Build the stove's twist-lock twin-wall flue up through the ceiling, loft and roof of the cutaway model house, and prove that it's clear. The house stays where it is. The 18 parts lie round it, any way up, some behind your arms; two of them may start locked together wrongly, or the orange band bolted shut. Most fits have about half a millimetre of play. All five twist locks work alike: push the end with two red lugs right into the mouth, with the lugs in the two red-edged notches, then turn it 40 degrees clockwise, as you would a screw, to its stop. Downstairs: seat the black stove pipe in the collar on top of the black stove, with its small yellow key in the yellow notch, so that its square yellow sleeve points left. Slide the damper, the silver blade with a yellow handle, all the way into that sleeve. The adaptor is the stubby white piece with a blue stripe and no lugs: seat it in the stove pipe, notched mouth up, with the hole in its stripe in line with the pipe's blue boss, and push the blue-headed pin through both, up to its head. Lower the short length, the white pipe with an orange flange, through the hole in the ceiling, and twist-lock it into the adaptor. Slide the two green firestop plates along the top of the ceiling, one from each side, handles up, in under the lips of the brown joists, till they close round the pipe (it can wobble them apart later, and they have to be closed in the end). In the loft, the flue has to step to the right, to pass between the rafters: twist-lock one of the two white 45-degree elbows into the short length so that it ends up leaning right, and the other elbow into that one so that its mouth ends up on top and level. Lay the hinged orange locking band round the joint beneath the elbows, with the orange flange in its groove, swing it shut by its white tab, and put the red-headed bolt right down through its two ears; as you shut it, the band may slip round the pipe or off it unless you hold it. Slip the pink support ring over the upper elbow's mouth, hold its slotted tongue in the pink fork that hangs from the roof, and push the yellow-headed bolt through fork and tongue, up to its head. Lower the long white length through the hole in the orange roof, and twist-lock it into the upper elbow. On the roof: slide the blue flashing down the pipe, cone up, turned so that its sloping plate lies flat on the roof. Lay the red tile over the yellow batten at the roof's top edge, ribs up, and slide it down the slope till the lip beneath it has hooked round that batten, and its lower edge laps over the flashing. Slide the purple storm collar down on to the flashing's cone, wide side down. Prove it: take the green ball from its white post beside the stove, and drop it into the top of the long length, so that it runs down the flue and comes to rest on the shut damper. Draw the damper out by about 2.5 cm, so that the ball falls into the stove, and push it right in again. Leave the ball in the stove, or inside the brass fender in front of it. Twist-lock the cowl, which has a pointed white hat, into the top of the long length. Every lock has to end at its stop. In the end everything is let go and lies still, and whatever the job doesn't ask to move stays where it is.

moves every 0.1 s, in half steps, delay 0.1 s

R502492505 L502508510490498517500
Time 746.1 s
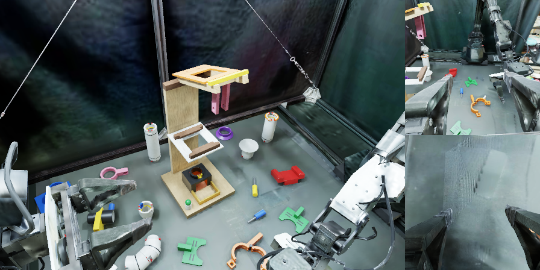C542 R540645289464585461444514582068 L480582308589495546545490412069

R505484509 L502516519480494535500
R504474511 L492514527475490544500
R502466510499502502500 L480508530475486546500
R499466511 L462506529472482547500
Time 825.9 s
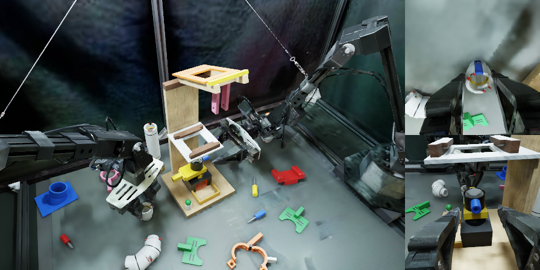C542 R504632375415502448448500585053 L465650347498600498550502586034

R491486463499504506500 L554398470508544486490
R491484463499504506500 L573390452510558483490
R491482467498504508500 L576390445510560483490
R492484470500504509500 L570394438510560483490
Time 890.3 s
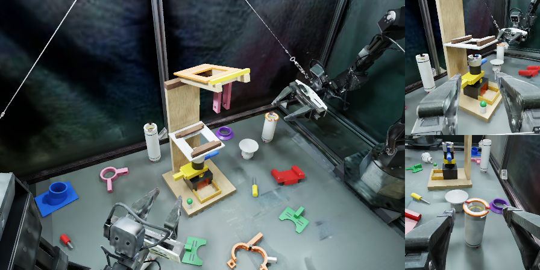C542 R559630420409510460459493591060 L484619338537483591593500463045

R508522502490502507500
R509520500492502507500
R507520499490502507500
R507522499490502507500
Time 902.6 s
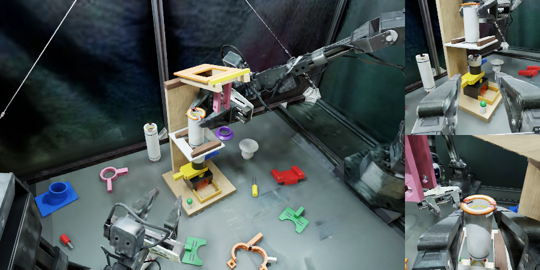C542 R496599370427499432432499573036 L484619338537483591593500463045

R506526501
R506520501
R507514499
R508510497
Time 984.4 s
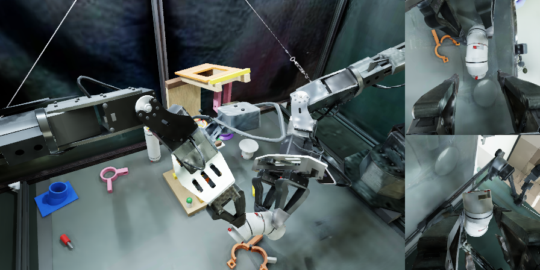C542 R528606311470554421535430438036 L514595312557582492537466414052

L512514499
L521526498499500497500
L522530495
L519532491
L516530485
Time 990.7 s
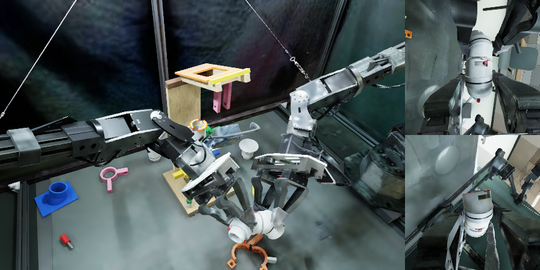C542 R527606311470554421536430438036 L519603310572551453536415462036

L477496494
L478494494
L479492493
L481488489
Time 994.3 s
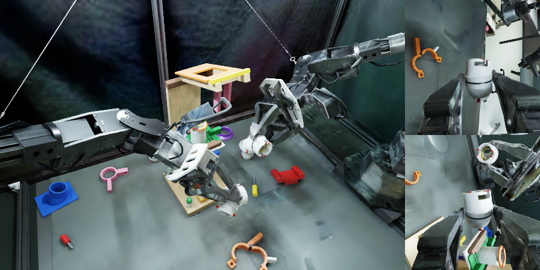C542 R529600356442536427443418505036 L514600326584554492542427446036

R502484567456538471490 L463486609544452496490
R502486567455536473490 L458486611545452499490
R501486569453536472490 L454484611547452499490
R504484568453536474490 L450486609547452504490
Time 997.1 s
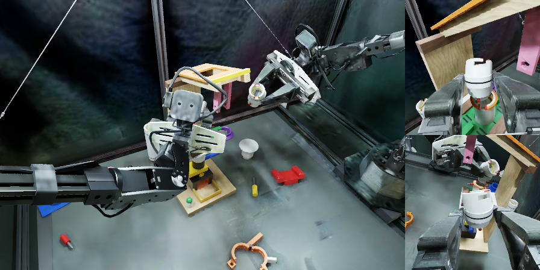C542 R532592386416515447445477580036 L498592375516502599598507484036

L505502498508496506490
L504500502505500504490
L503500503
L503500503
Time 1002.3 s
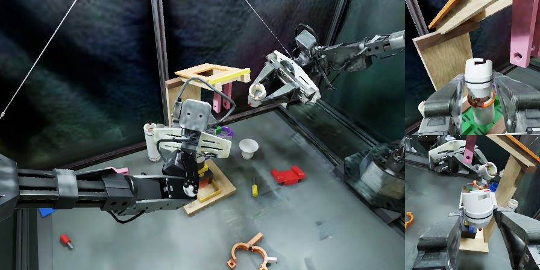C542 R532592386416515447445477580036 L499594375514499599599509486036

L499524497
L498522499
L499516497
L498512499
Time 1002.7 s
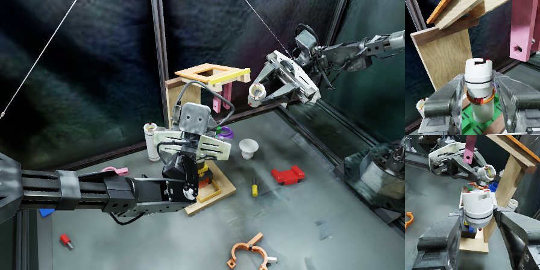C542 R532592386416515447445477580036 L499595375514499599599509486036

L498510499
L501508498
L501506498
L501504498
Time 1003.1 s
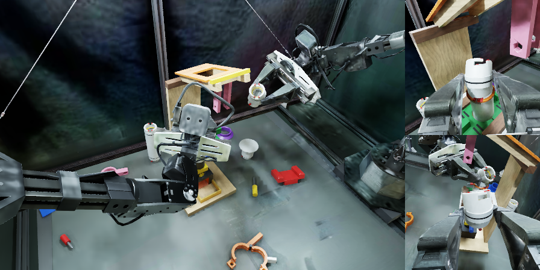C542 R532592386416515447445477580036 L499596375514499599599510486036

hold
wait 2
L500502500500514500490
L497504501502528501490
L498504499499538502490
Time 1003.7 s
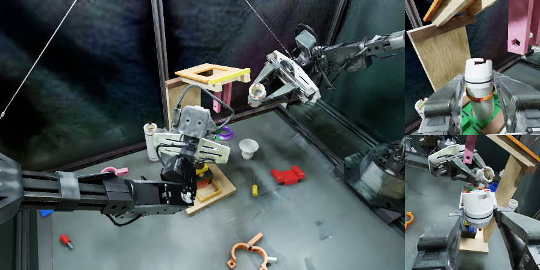C542 R532592386416515447445477580036 L499596375522497598597510479036

L498504499498540504490
L498504499498540504490
L500504500499542502490
L501504498499540502490
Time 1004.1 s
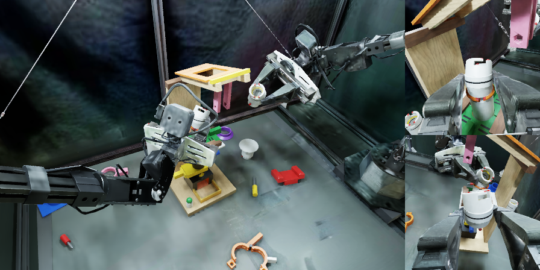C542 R532592386416515447445477580036 L499597375545497589589510455036

L498504499498538504490
L499504497498536504490
L497504497500534504490
L497504497500532504490
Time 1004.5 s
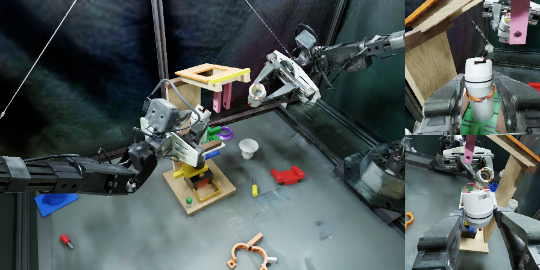C542 R532592386416515447445477580036 L500597375564497576576509436036

L497504497500532504490
L498502499501534503490
L498504499501536503490
L499502502501524503490
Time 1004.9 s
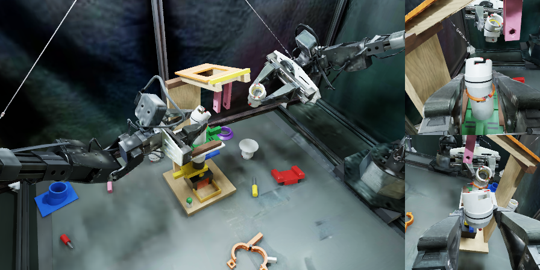C542 R532592386416515447445477580036 L500597374579498561561509421036

L500504504503510503490
L501502503
L499502506
L500502504
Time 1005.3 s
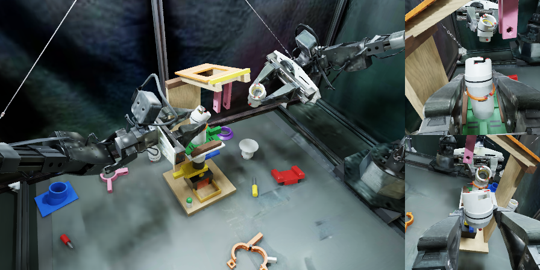C542 R532592386416515447445477580036 L500597374582498557557511419036

L499502506
L500502504
L498502504
hold
hold
L499502502
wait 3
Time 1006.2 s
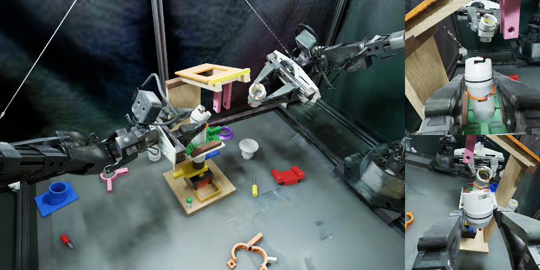C542 R532592386416515447445477580036 L500597374582498557557511419036

hold
L500500500500500500514
L499500502500500500512
L500500500500500500510
L500494500
L501494498
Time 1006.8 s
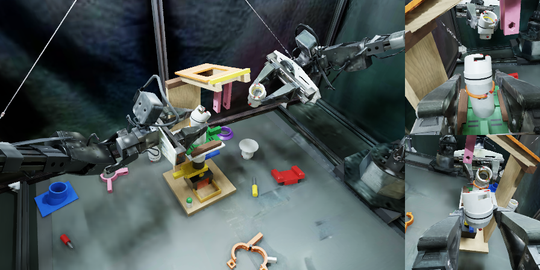C542 R532592386416515447445477580036 L500598374582499558557511419046

L500494500
L500494500
L500494500
L500494500
L500496500
hold
L500496500
L500496500
L500496500
L500496500
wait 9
R470488488495488515490 L487502494
R441474480489474528490 L480500486
R434470472489470533490 L466502478
R442470473490476531490 L453508474
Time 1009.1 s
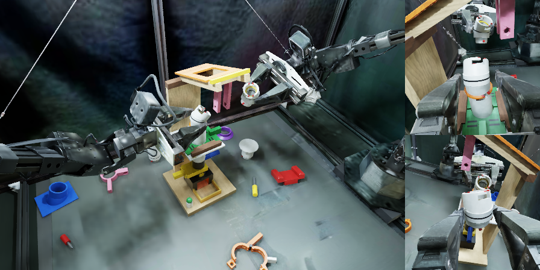C542 R525590384421503438440475576036 L498596372582498557557512418046

R457478483493482525490 L452508476
R467482485493486519490 L456510475
R475484488495490515490 L472512485
R479484488498492514490 L483512494
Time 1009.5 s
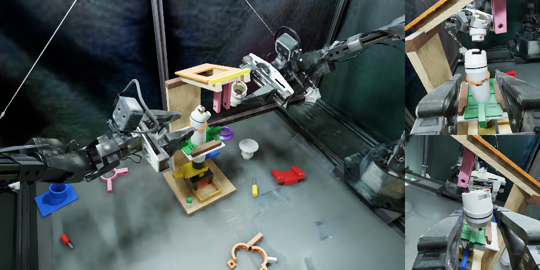C542 R519588381427491432436472572036 L491596368582497557557513419046

R481486489498492514490 L491512500
R481486489498492514490 L494512499
R481486489497492516490 L493514501
R479488488497492516490 L493512501
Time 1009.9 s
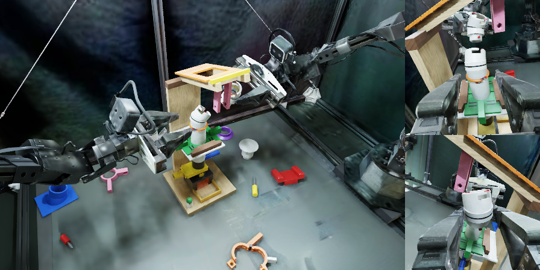C542 R515588380430485430436469570036 L491596368582497557557512419046

R480490486497492516490 L495512502
R482488487498492514490 L498508499
R482488487498494514490 L500506500
R482490487497494516490 L500506500
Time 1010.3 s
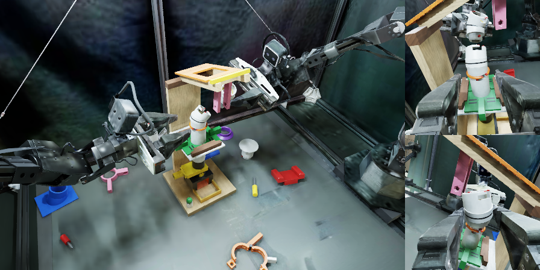C542 R512588379434478428435467569036 L490597368582498557557511419046

R483492485497492516490 L499504502
R483490485497492516490 L499504502
R483490485497494516490 L499506502
R483490484497494516490 L500506500
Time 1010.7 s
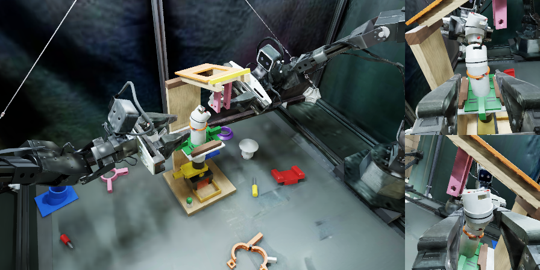C542 R509588377439472426435465568036 L490597368582498557557511419046

R487494485497496512490
R487496485498496510490
R492494490501498507490
R497492492502498505490
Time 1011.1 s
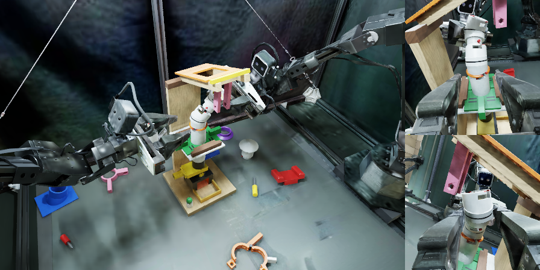C542 R506589376441468426436464568036 L490597368582498557557511419046

R498490495502498505490
R500488496502498505490
R500488496502498505490
R501488494502498505490
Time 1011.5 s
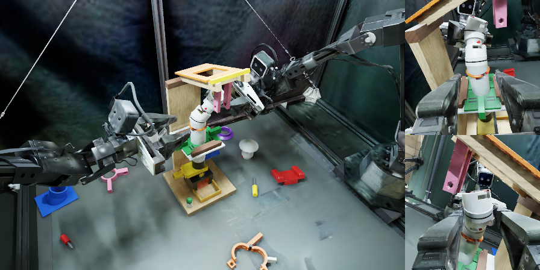C542 R506589376441467426436463567036 L490597368582498557557511419046

R501490494
R501494498
R502492496
R501494498
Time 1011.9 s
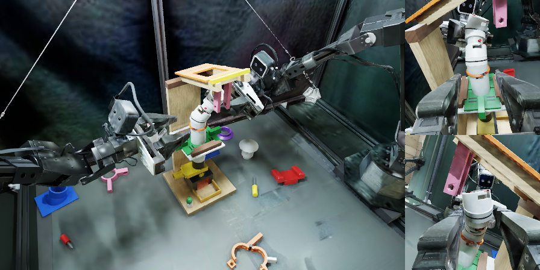C542 R506588375442467426436462567036 L490597368582498557557511419046

R500496500
R500496500
R502494501
R502496501
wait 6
R500502500500498500490
R499504497501494498490
R498504499
R498506499
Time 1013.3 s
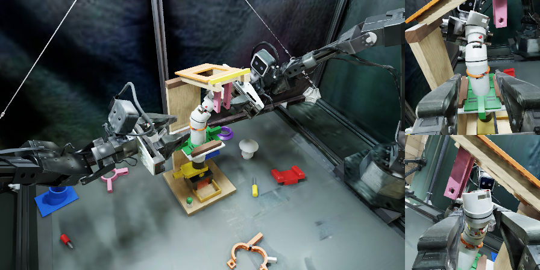C542 R506587375444467424435460565036 L490597368582498557557511419046

R497510501
R497510503
R497508501
R499506502
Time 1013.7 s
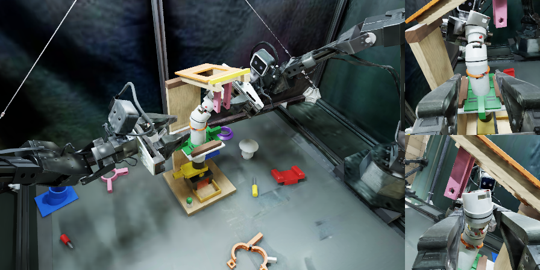C542 R506588375444467424435461565036 L490597368582498557557511419046

R500506500
hold
hold
hold
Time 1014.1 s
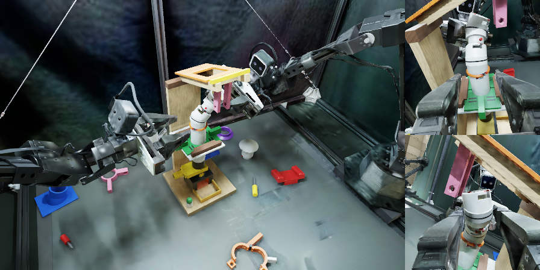C542 R506588375444467424434462565036 L490597368582498557557511419046

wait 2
R498502499
R496504500
R496502498499502502490
R496502500
R495504497
R494506495
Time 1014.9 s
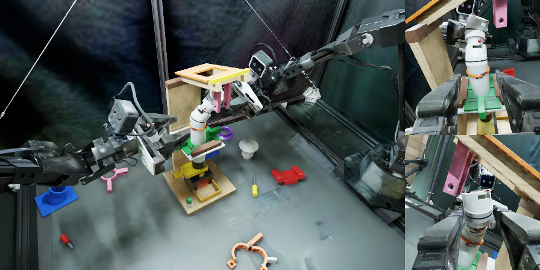C542 R506589376443467425435463566036 L490597368582498557557511419046

R494506495
R496502494
R497498497
R497498497
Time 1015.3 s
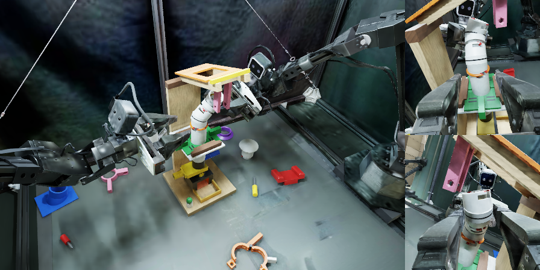C542 R505590375443467425435463566036 L490597368582498557557511419046

R497498497
R498496495
hold
hold
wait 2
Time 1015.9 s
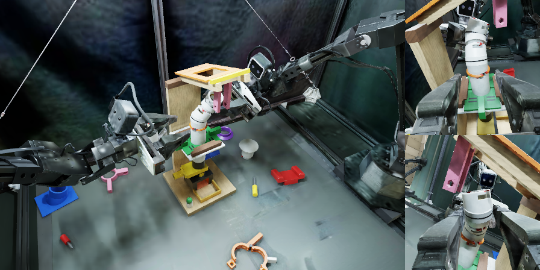C542 R505590375443467425435462566036 L490597368582498557557511419046

R496504498500494500490
R493506497500486500490
R495508497498486499490
R498506499498492499490
R501504498
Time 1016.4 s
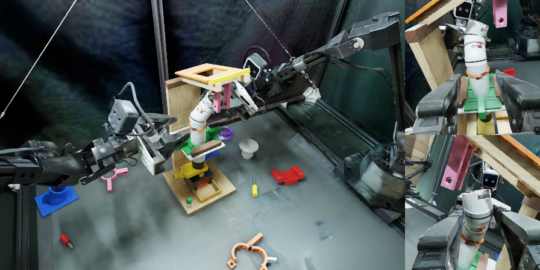C542 R504591375448466422432461562036 L490597368582498557557511419046

hold
hold
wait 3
R498500499491510491490
R497502501483520485490
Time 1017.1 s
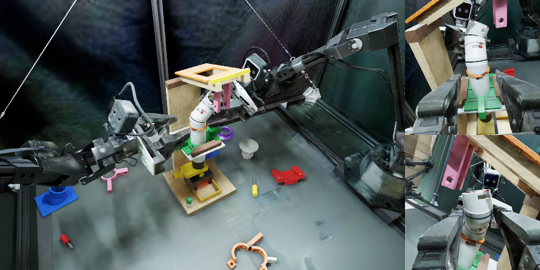C542 R504591375447465423432463563036 L490597368582498557557511419046

R498502499477528483490
R499500497474530484490
R500502500474530484490
R503502499476530485490
